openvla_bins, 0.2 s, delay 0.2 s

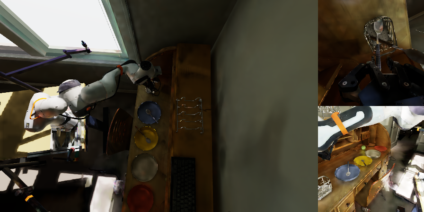R -49 -228 1245, 11 10 99, -85 -51 14, 35. Camera 1270, 0 -28 -96

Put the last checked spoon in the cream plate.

128 128 129 129 128 128 103
